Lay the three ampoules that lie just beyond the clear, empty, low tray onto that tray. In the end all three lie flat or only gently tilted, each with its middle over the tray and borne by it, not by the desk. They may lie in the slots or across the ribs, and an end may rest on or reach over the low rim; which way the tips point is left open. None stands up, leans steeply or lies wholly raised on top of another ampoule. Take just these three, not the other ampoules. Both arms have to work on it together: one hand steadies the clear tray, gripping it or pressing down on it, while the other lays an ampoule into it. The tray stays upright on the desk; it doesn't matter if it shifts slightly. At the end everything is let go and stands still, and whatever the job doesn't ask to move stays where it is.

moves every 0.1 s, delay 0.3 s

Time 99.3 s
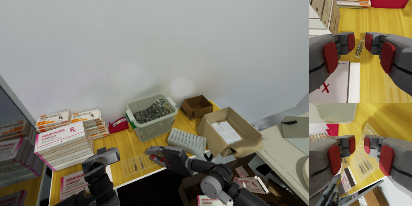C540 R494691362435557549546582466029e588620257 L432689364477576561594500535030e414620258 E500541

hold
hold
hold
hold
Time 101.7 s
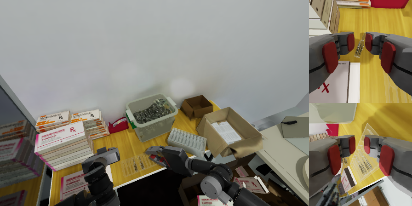C540 R494691362435557549546582466029e588620257 L432689364477576561594500535030e414620258 E500541

hold
L501501500
L501502500
L500503500
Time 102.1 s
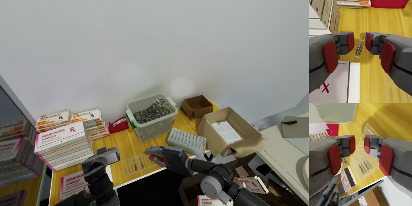C540 R494691362435557549546582466029e588620257 L432689364477576561594500535029e414620258 E500541

L500503500
L500502499500501499500
L500502499
L500503499
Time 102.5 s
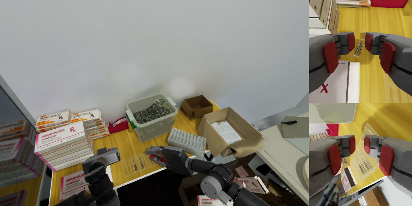C540 R494691362435557549546582466029e588620257 L433689364478576561594500535030e414620258 E500541

L500503500
L500503500
L500502500
L500502500
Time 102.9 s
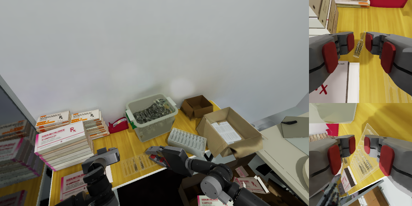C540 R494691362435557549546582466029e588620257 L433690364479576561594499534030e413621257 E500541

L500503500
L500503499
L500502499
L500502500
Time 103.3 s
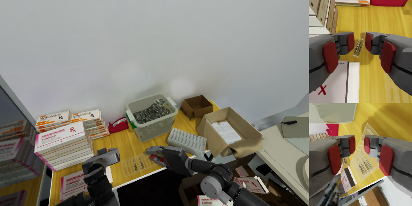C540 R494691362435557549546582466029e588620257 L433691364479576561594499534029e413621257 E500541

L500502500
L500503500
L500503500
L500503500
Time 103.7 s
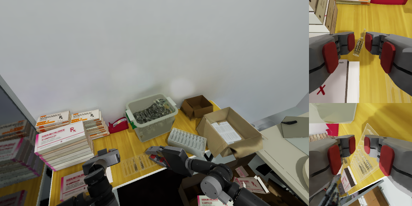C540 R494691362435557549546582466029e588620257 L433692364479576561594499534031e413621257 E500541

L500502500
L500502500
L500503500
L500503500
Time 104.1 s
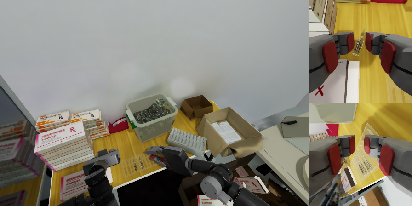C540 R494691362435557549546582466029e588620257 L433693364479576561594499534030e413621257 E500541

L500502500
L500502500
L499502500
L499503500
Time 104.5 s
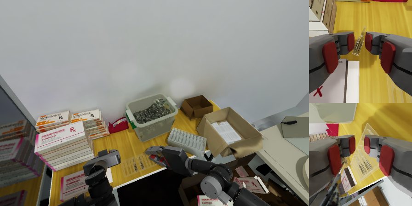C540 R494691362435557549546582466029e588620257 L433694364479576561594499534030e413621257 E500541

L500503500
L500502500
L500502500
hold
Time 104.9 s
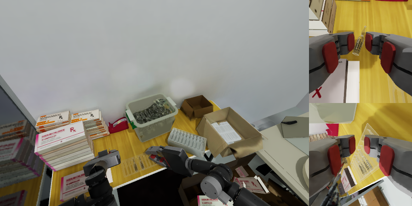C540 R494691362435557549546582466029e588620257 L433695364479576561594499534031e413621257 E500541

L500502500
hold
hold
L500501500
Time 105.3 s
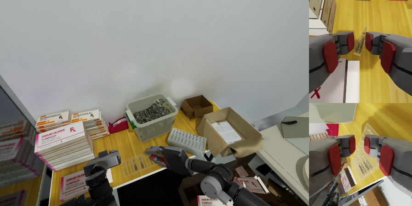C540 R494691362435557549546582466029e588620257 L433696364479576561594499534029e413621257 E500541

hold
L500501500
L500502500
hold
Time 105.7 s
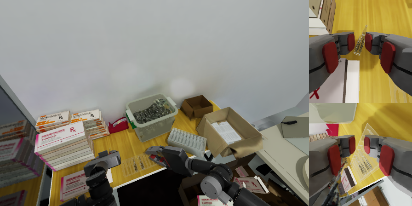C540 R494691362435557549546582466029e588620257 L433696364479576561594499534030e413621257 E500541

hold
L500501500
hold
L499501500
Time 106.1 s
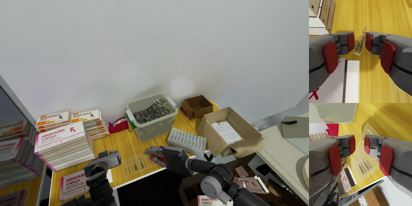C540 R494691362435557549546582466029e588620257 L433696364479576561594499534030e412621257 E500541

L500501500
L500501500
L500500500
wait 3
L500500500500500500495
L500500500500500501495
hold
L501501500
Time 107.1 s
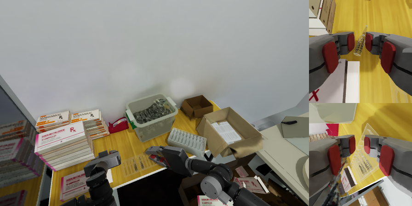C540 R494691362435557549546582466029e588620257 L433696364479576561594499534027e412621257 E500541

L501502500500500500491
L500502500500500500491
L500502500
hold
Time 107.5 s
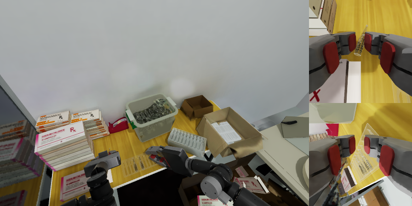C540 R494691362435557549546582466029e588620257 L432697364478576561594500534020e413621257 E500541

hold
hold
L500496500
L500491500
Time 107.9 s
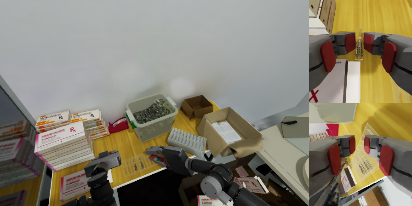C540 R494691362435557549546582466029e588620257 L432697364478576561594500534017e413621257 E500541

L500486500
L500483500
L501483500
L502485500
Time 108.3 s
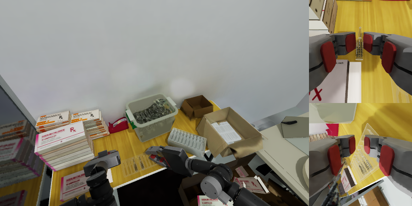C540 R494691362435557549546582466029e588620257 L432695364477576561594500535017e413621257 E500541

L501492500
L501497501
L500500500
hold
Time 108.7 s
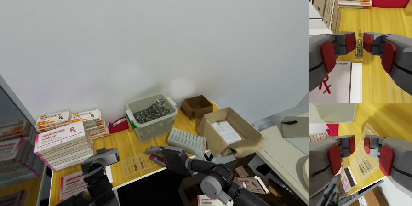C540 R494691362435557549546582466029e588620257 L431689363477576561594500535017e414620257 E500541

hold
L506498498
L511496496500500499500
L510496496
L509497495
L512496495501500499500
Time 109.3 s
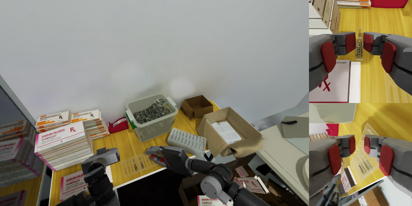C540 R494691362435557549546582466029e588620257 L434688363478576561594500534017e415620257 E500541

L513496495
L512497494
L511498495
L512498495500500498500
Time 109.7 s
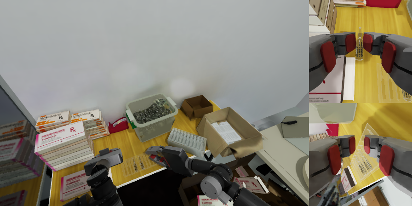C540 R494691362435557549546582466029e588620257 L438686361479576561594498535017e417620256 E500541

L512499494
L513499494
L513499494501500499500
L513499494
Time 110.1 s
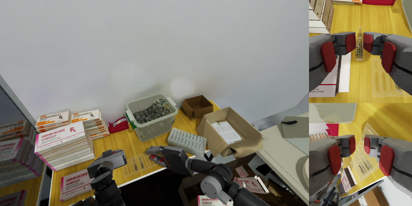C540 R494691362435557549546582466029e588620257 L443685358480576561594497535017e420620255 E500541

L513499494500501499500
L512498495
L511500495500500499500
L513500494
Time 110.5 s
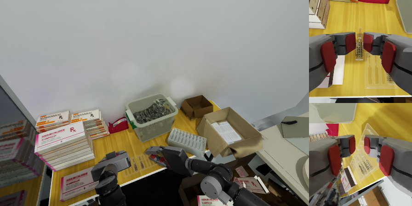C540 R494691362435557549546582466029e588620257 L448685356481576562594495534017e422619254 E500541

L513500494501500499500e510499492
L514500494e509499491
L513501493500500499500
L512500494
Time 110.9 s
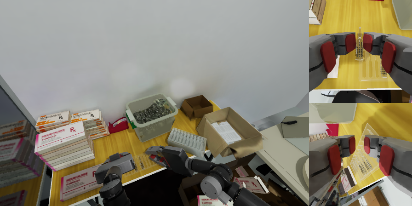C540 R494691362435557549546582466029e588620257 L453684354482576562594494534017e425619253 E500541

L512502494500500499500
L513504494
L512505494500500498500
L512504494
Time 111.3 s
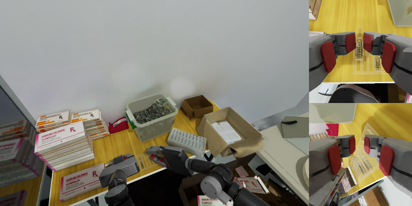C540 R494691362435557549546582466029e588620257 L458685351483576563594493535017e428618250 E500541

L507503496
L504507499
L503512499
L502512499
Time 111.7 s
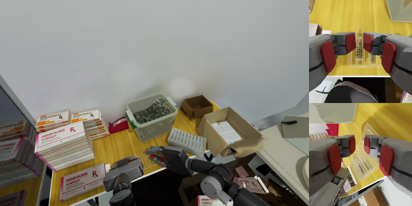C540 R494691362435557549546582466029e588620257 L462686349484576563593491535017e430617250 E500541

L500509500
L500508500e501501495
L500505500e501501494
L500504498
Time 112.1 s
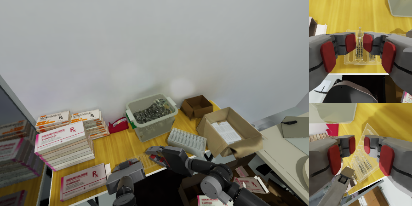C540 R494691362435557549546582466029e588620257 L464691348485577562593491534017e430617249 E500541

L500502500
hold
L499501500501500500509
L500502500500500500509
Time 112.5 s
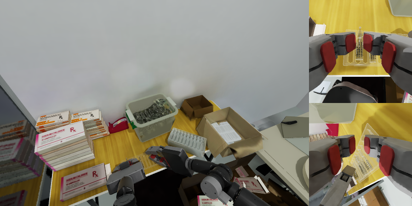C540 R494691362435557549546582466029e588620257 L464692348485576563594491534017e430617249 E500541

L500501499
L500498500
L500493500
L500488500
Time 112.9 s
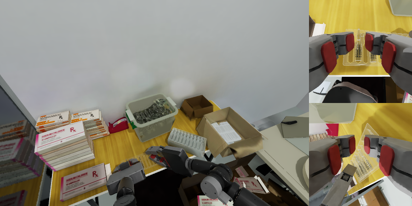C540 R494692362435557549546582466029e588620257 L464692348484576563594491534024e430617249 E500541

L501492500
R499497501 L501492500
R498494502 L500488499
R497493502 L501486499
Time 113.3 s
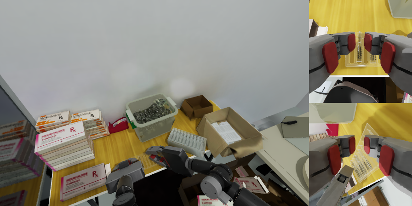C540 R494692362435557549546582466029e588620257 L463689349484576563593491534025e431617248 E500541

R498493503 L501486499
R500484501 L503481497501503500528
R502476499 L506475495501506499527
R506474496 L506479494500507499537
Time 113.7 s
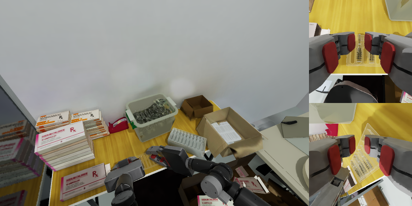C540 R494691362435558549547581465031e588620257 L463684348484576563593491534025e431617247 E500541

R510476492 L506484494500506499527
R508485494 L503491495500504500524
R505493497 L502496498500502500515
R503497498 L501499499500501500505
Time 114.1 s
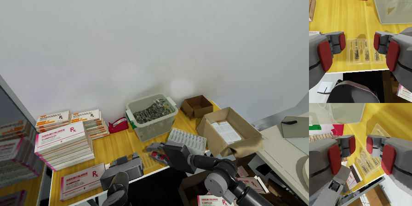C540 R496681361435558549547581465029e589621255 L466675346490576565596490527075e431618246 E500541

R503496499 L501499499
R503497498 L501498499
R502497498 L501498499500501500500e502500494
R502497499 Le502500493
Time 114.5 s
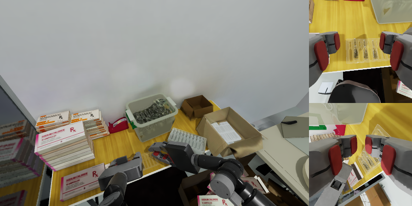C540 R498678359435558549546581465028e591622253 L467673345492576565597490524095e430618245 E500541

R502497499500500500505 L501500499
R502498499 L500499499
hold
R501499500500500500506
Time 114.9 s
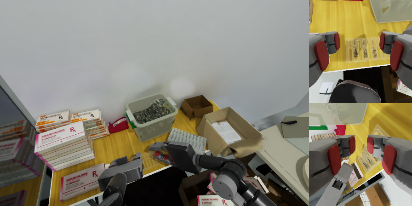C540 R499677358435558549547581465032e592622253 L467673345493576565597490522095e431618243 E500541

R501498499
R501498499
R501498499500500500506
R502498499
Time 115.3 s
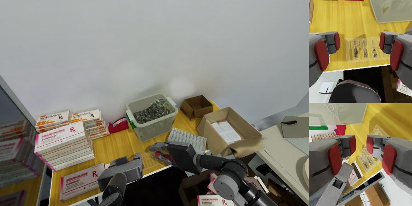C540 R499677358435558549547581465028e592622252 L467673345493576565597490523095e431618243 E500541

R501498499
R501498499500500500505
R501498499
R501498500
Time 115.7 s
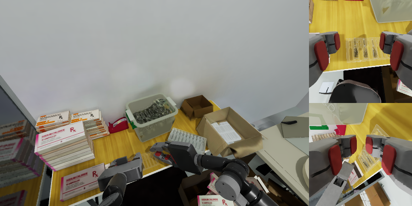C540 R500676357435558549547581465029e593622252 L467673345493576565597490523095e431618243 E500541

R501498500
hold
hold
hold
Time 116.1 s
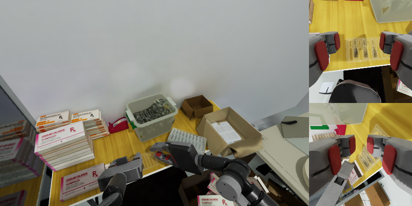C540 R501675357435558549547581465028e593623252 L467673345493576565597490523095e431618243 E500541

hold
hold
R500500500500500500505
hold
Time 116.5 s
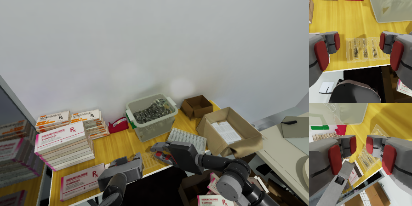C540 R501675357435558549547581465026e593623252 L467673345493576565597490523095e431618243 E500541

hold
hold
hold
hold
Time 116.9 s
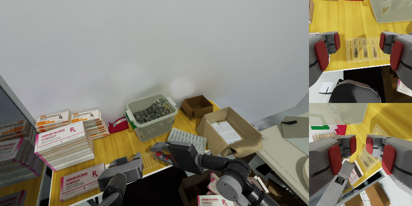C540 R501675357435558549547581465032e593623252 L467673345493576565597490523095e431618243 E500541

hold
hold
hold
hold
